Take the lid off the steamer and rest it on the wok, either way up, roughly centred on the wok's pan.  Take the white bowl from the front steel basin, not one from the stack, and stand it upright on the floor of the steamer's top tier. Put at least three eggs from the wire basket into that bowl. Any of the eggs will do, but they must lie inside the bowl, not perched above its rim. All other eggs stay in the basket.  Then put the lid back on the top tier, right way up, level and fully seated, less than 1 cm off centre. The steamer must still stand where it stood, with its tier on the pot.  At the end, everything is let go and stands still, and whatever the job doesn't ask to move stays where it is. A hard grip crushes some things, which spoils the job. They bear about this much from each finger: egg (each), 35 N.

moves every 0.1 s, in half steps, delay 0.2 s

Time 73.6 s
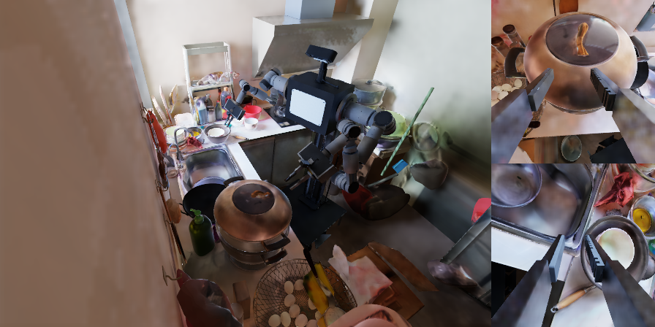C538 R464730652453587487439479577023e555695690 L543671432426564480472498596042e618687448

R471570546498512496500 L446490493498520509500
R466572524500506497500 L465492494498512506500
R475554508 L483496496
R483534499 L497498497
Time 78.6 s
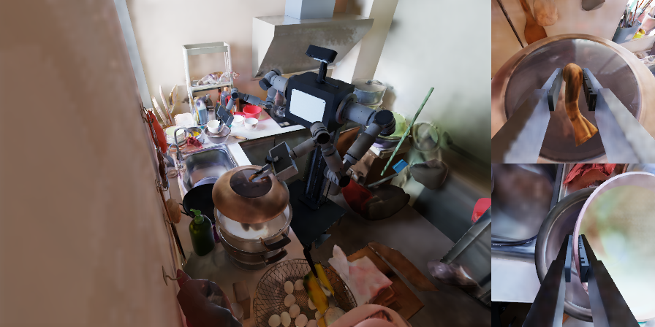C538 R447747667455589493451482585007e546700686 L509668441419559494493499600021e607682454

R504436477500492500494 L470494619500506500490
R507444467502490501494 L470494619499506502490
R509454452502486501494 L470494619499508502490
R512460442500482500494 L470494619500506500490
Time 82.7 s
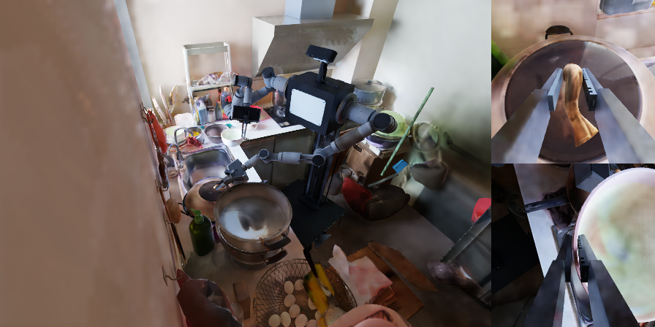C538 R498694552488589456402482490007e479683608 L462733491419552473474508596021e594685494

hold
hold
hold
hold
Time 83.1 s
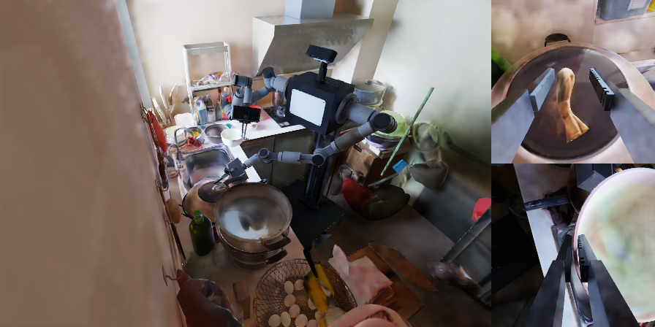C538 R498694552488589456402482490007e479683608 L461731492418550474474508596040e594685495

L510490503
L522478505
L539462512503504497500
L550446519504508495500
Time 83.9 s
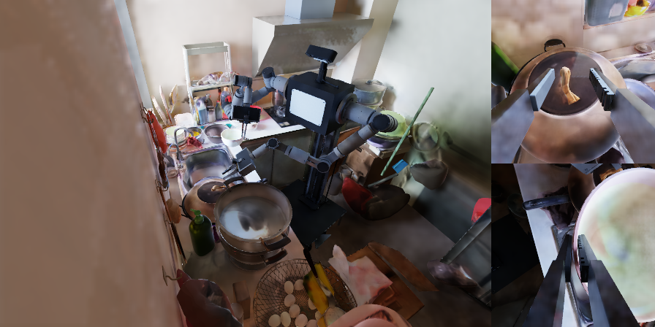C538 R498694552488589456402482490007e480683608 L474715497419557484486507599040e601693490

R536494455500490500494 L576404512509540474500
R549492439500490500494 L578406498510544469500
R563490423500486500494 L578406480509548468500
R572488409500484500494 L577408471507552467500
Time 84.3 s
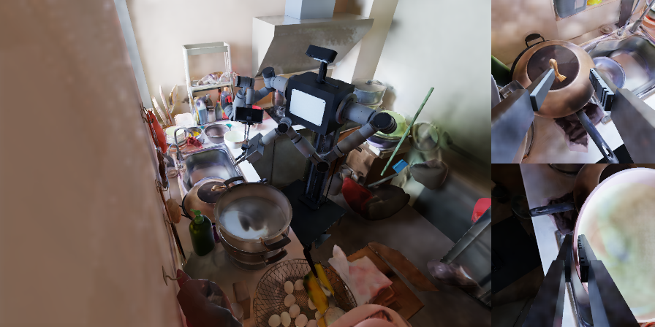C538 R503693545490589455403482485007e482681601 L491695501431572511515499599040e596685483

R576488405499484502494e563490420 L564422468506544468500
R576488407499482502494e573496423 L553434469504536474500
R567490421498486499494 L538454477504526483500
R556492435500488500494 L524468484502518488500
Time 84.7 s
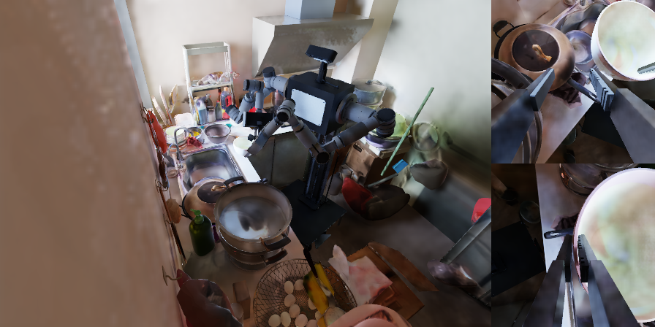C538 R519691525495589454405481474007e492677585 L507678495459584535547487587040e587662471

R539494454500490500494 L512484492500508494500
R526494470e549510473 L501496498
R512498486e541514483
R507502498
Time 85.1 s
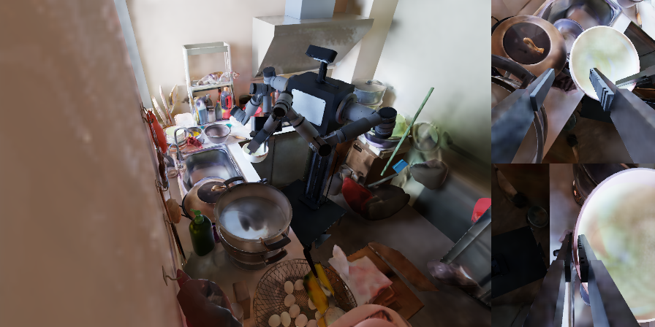C538 R529689513499589454408481466007e500675577 L511672492470587539555483581040e585651467

hold
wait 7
L497512503
L495524503
L491540508498500499500
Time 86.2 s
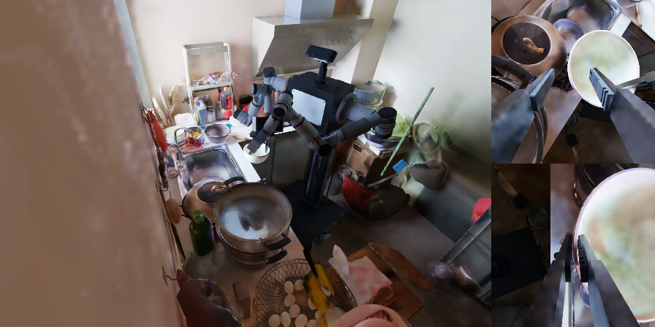C538 R530689512499589454408482466007e504677575 L511673492470587539555482581040e586651467

L488552514
L487548515
L487542518
L490532515
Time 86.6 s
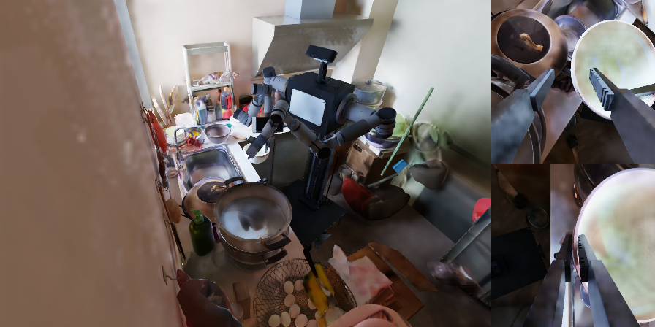C538 R530689512499589454408482466007e504677575 L509682494470587538555483582040e586656469

L492526512
L495514506
L499504502
hold
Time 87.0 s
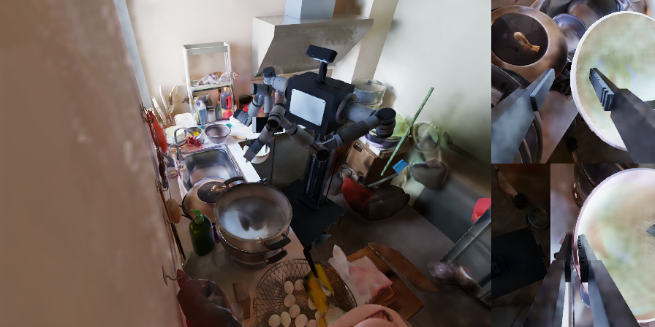C538 R530689512499589454408482466007e504677575 L507688496470587538555483582040e586660470

hold
hold
L500500500498500499460
L500500500498500499460
L500500500500500500471
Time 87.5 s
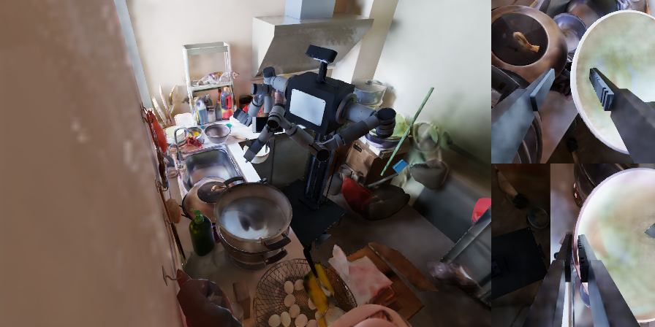C538 R530689512499589454408482466007e504677575 L507689497470587538555482582035e586660471

L500500500500500500484
L500500500500500500494
L500500500500500500494
L500500500500500500494
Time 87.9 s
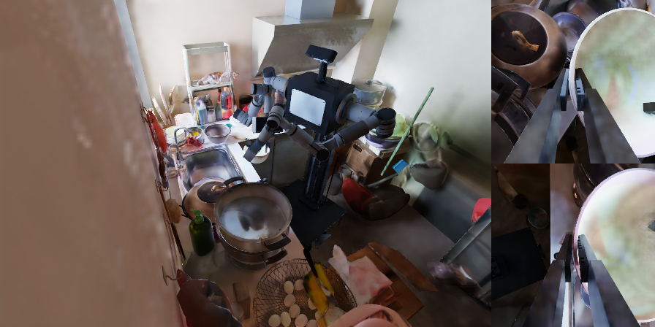C538 R530689511499589454408482466007e504677575 L507689497471588538555482582007e586660471

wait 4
R500500500500498500534
R500500500500498500534
R500500500501502498525
R500500500500502500512
hold
hold
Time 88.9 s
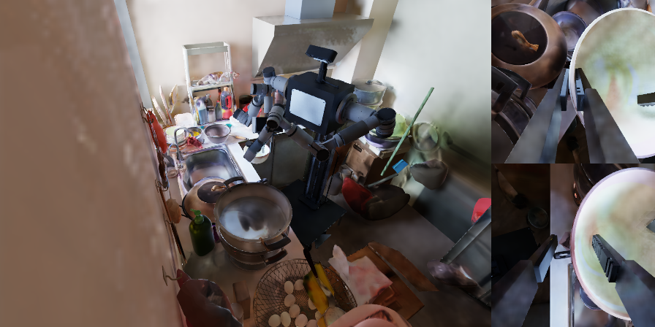C538 R530689511499589454408482466039e504676575 L507689497471588538555483582007e586660471

hold
R501484508
R500470516
R499456523
R499446528e535480472
R487464528495512496500e529500485 L500494482500496500494
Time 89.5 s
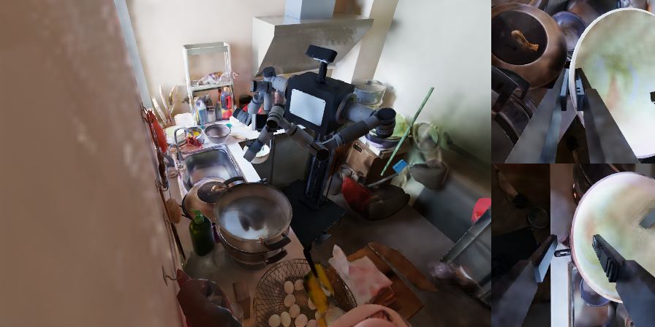C538 R530685514499589454408482466039e505675574 L507689497471588538555483582007e586660471

R477484527489524491500 L499486465500490500494
R460502529482538490500 L499476436502482501494
R447518528478548489500 L499470412502476501494
R432532524474556488500 L500474389502468501494
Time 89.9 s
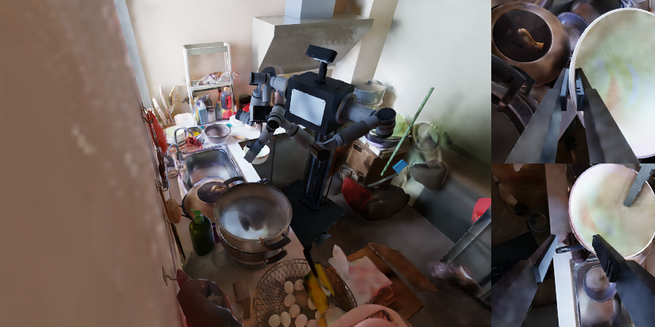C538 R526678520497586449403484479039e508675573 L507687492469587537550482584007e587659468

R423538519471564488500 L500478371502462501494
R419548502470562492500 L501488364500460500494
R419558487469560500500 L502496365499460502494
R422568462471554507500e541588590 L502498365499460502494
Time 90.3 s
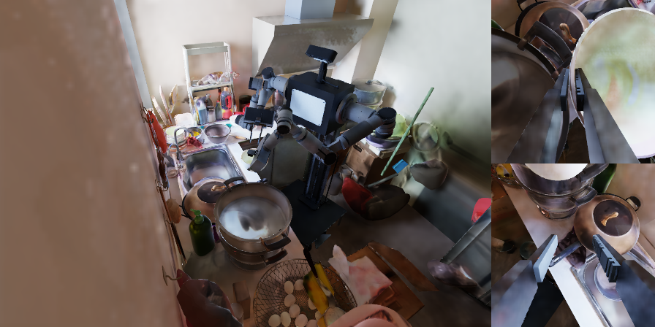C538 R511685524478574437404493526039e508690585 L507682467460587529528481594007e591656459

R426574442474546512500e547570580 L502498365500460500494
R428578436476546516500 L502508381500464500494
R432576432479544519500 L502518399500470500494
R435574431480540517500 L503540426500478500494
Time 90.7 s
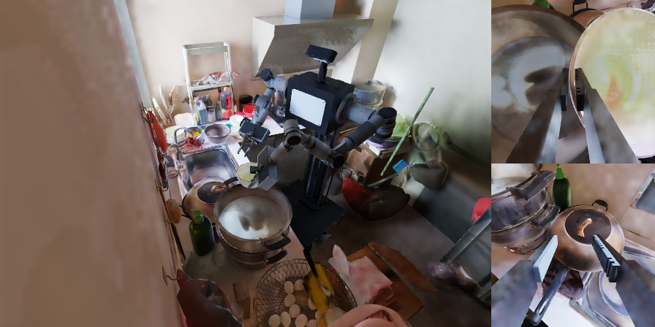C538 R493699514448557437423499563039e515706602 L507682438453587515498482598007e595654450

R436570430477540517500 L501558446500484500494
R446560440481534516500 L500588469500492500494
R458548448485528514500 L500608487500496500494
R469532463489520509500 L503602497
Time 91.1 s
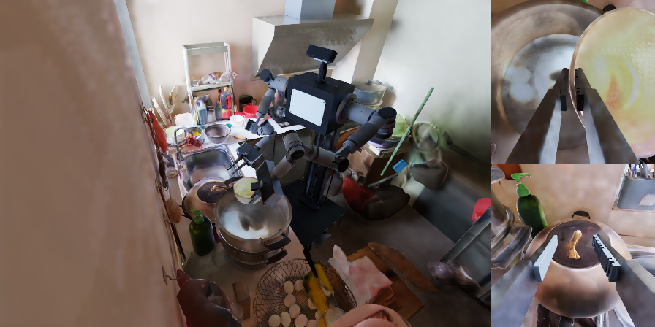C538 R479715500423540450447504585039e523709602 L507692423451587508483482597007e599657447

R482518474494512508500 L503588500
R491510489497506503500 L500560500
L502540501
L500518500
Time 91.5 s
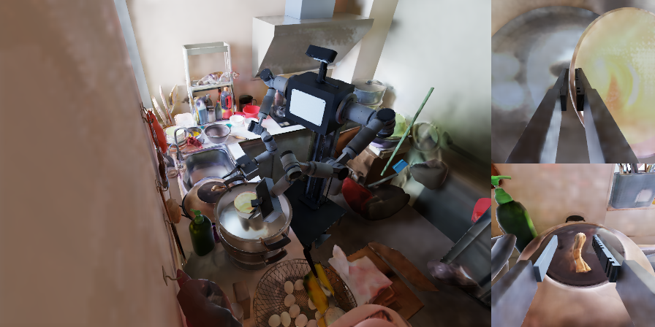C538 R472722493415532459459507591039e527706594 L507712422451587507481481596007e602668449

L500504500
hold
hold
L500500500498500499540
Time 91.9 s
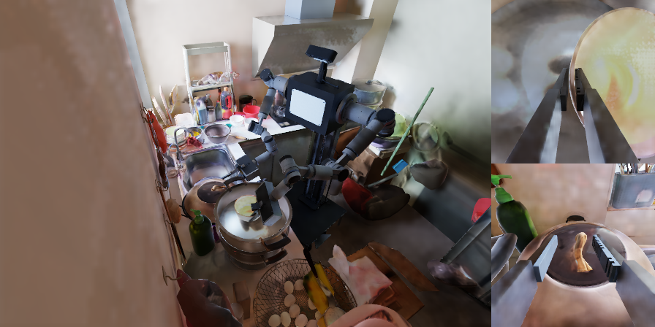C538 R473722493415532459459507591039e527705593 L507716422451587508481481596007e603670449

L500500500500500500540
L500500500500500500535
L500500503500502500521
L500500500500500500508
hold
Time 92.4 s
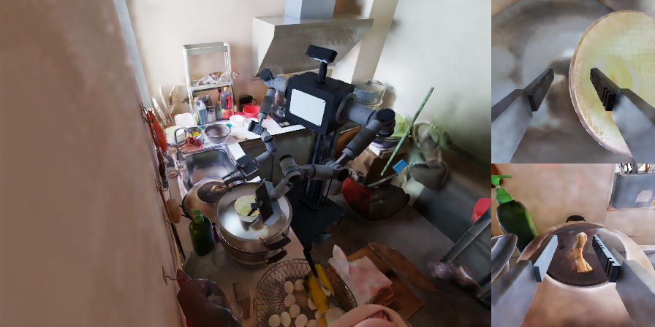C538 R473722492415532459459507591039e527705593 L507716422451587507481481596046e603670449

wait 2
L510486498
L518470497
L528450498
L537432500
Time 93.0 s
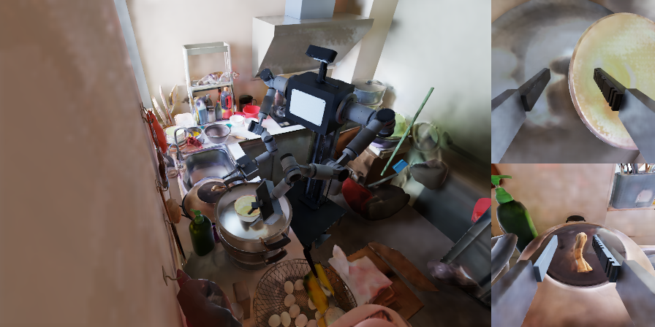C538 R473722492415532459459507591039e527705593 L508713422451587507482482597050e603670449

L538426517498496499500
L537426531498492499500
L537440524498490499500
L539452512497488497500
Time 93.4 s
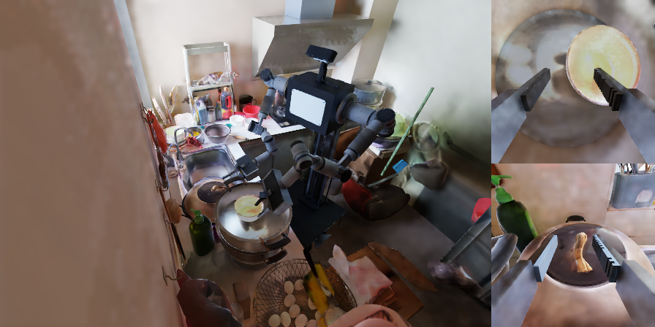C538 R473722492415532459459507591039e527705593 L516698424451587505479482596050e604670447

L549464489497486497500
L557476470497484497500
L571490442495480496500
L579498420495478496500
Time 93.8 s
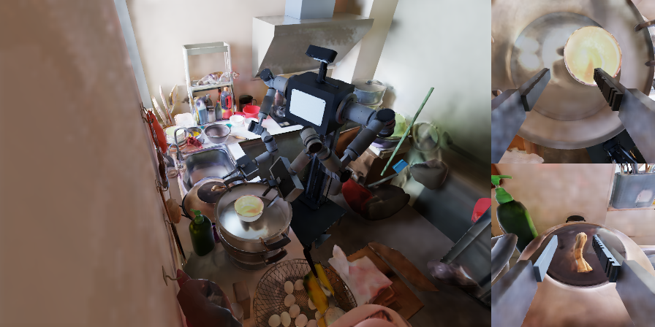C538 R473722492415532459459507591039e527705593 L524689426452588500472484595050e604670448

L587502411495476496500
L589504408493474496500
L586518408494474495500
L584530408495474496500
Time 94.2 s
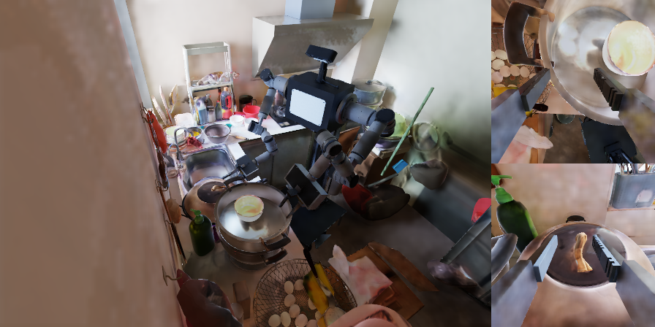C538 R473722492415532459459507591039e527705593 L543688407455589488454489588050e613673441

L570550418495474496500
L561568428494476495500
L545590441495478496500
L534606450495478496500
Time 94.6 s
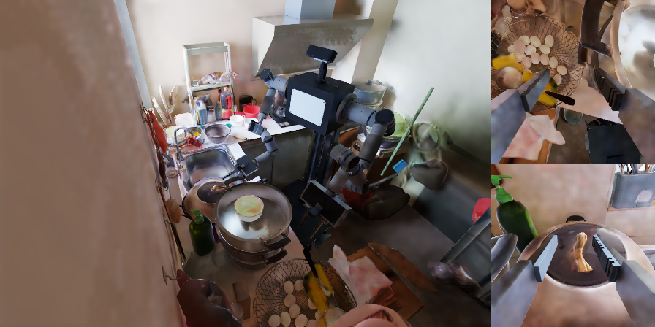C538 R473722492415532459459507591039e527705593 L559696389462589476437494578050e623679437

L517618467497482497500
L505626478497484497500
L497626482498486496500
L492624485500490497500
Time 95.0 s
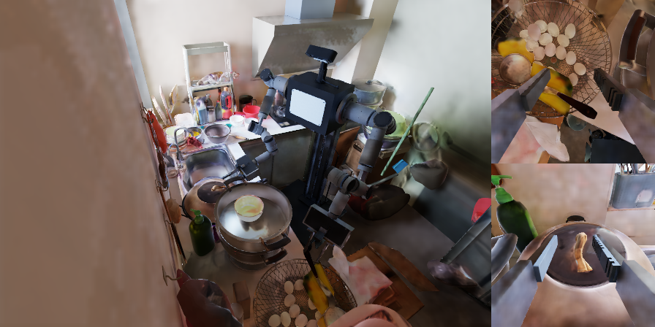C538 R473722492415532459459507591039e527705593 L565719378468589467426498567050e631690441

L491604482498494499500
L493586478
L494558479
L495534485
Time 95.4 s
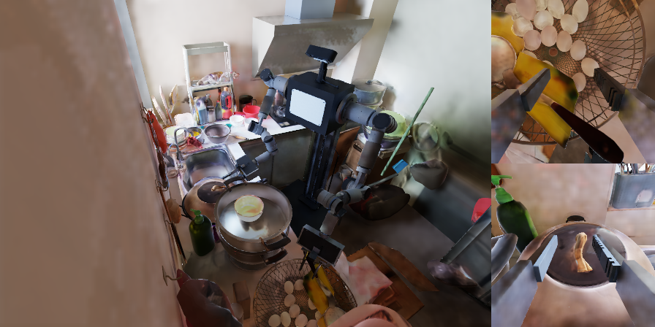C538 R473722492415532459459507591039e527705593 L564743374472589464421500562050e634697447

L498518493
hold
hold
hold
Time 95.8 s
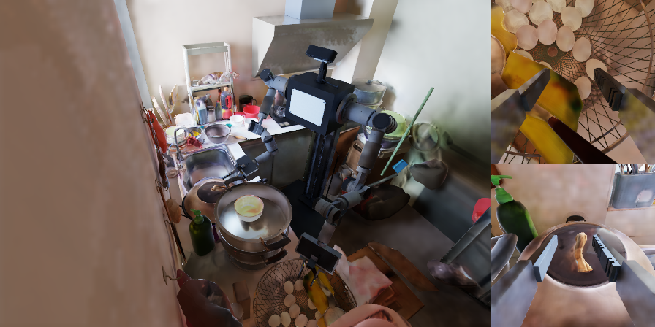C538 R473722492415532459459507591039e527705593 L563750372472589464421500561050e634697447

L493510505505504504509
L485522508511512509509
L473542516517522517500
L465556523525528524500
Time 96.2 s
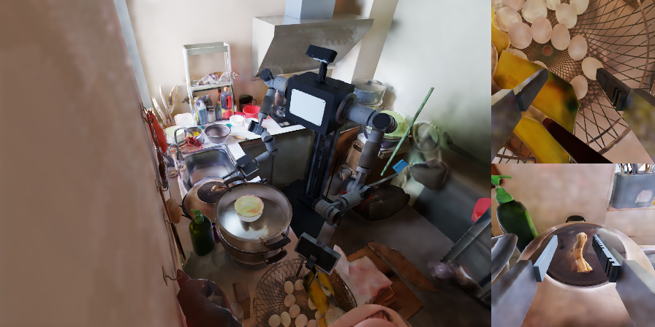C538 R473722492415532459459507591039e527705593 L561752373469589468423496564057e634696446

L463558516520522520500
L464558506512514513500
L470546501506506505500
L475530495
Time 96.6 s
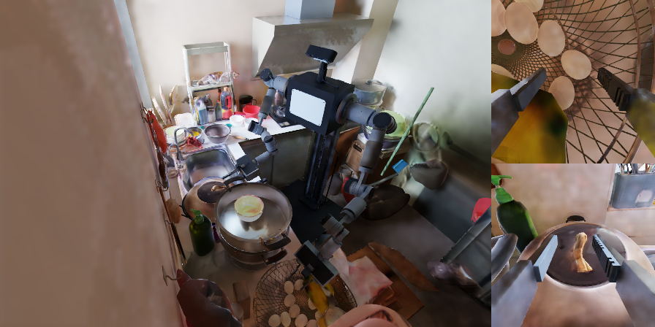C538 R473722492415532459459507591039e527705593 L555765376453587487437477575059e634692442

L480526496
L483524496
L490510497
L494498498
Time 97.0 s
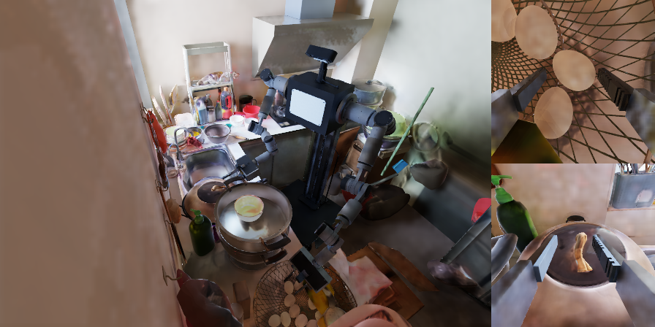C538 R473722492415532459459507591039e527705593 L551773376452587489439475575059e628685439

hold
hold
hold
hold
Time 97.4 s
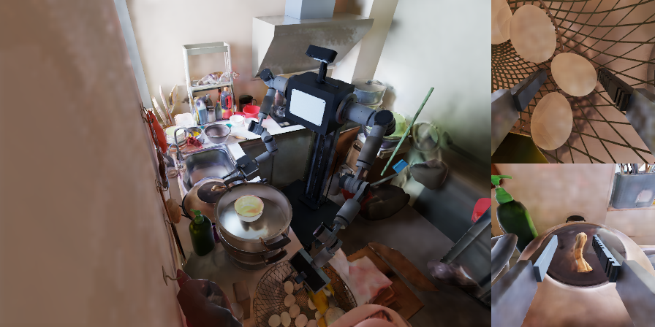C538 R473722492415532459459507591039e527705593 L550773375452587489439475575059e625682438

L500500500500500500494
L500500500500500500494
L499500502500500500488
L500500500500500500488
L502500501500500500488
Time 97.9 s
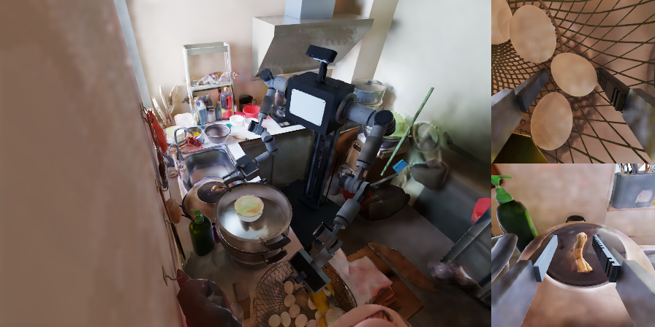C538 R473722492415532459459507591039e527705593 L550773375452587489439475575052e625682438

L500498500500500500488
L500500500500500500494
L502502501500500500494
L500500500500500500494
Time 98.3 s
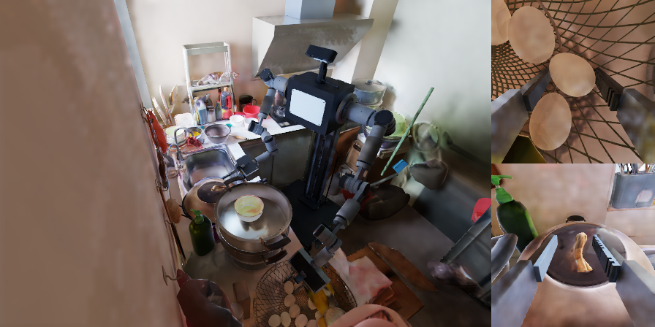C538 R473722492415532459459507591039e527705593 L549773375452587489439475575048e625683438

L500500500500500500504
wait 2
L509484502
L516470503
L533452507
L546432511
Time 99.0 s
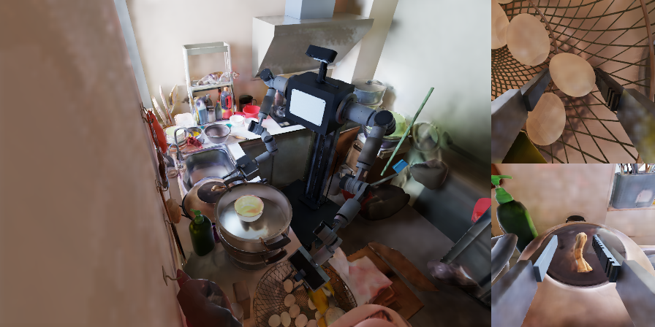C538 R473722492415532459459507591039e527705593 L549770376451587489439475575048e628685439

L558414512
L558396512
L543388511501498498500
L526380509501494498500
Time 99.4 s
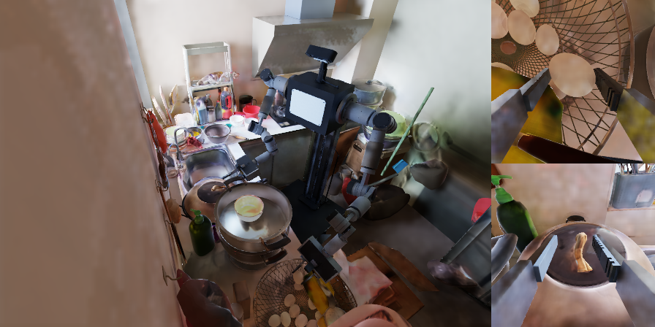C538 R473722492415532459459507591039e527705593 L559753378451587490439475575048e638693441

L518376507501494496500
L510372506500494497500
L500372513500494497500
L492374519501492496500
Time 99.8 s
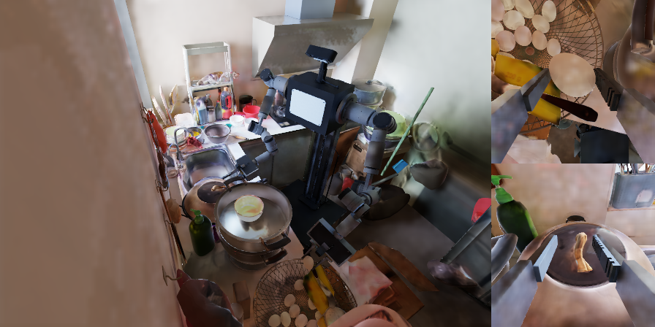C538 R473722492415532459459507591039e527705593 L565727380453588489436475572048e640689437

L476384532501490496500
L462398541501490496500
L443420554502488494500
L429434565502488494500
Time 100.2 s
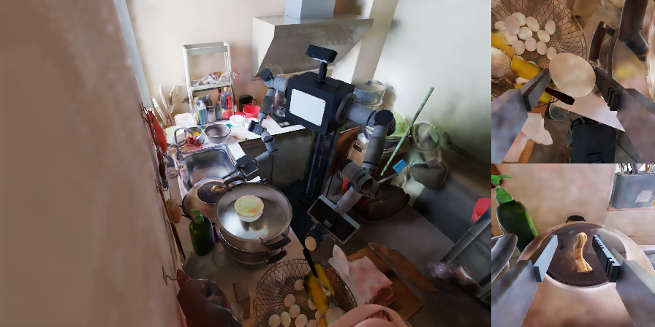C538 R473722492415532459459507591039e527705593 L562701386458590487430477567048e631678433

L417454576502488494500
L407472581502486494500
L402486584502486494500
L402494584502488494500
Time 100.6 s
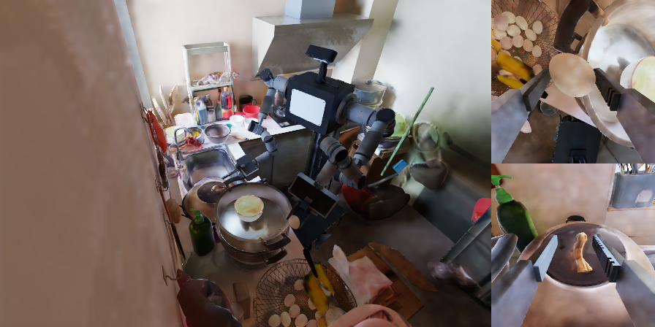C538 R473722492415532459459507591039e527705593 L546689400463592485422479559048e614669437

L402496584502488494500
L402496584502488494500
L412504575501490496500
L423512563503490497500
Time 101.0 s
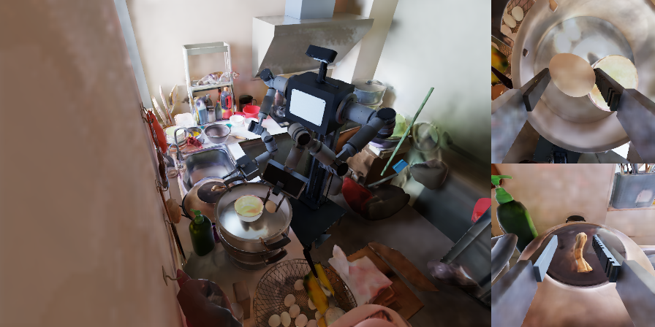C538 R473722492415532459459507591039e527705593 L525688419470594483415482549048e598661449

L440532543503492497500
L451546529500496497500
L466572513
L474592499
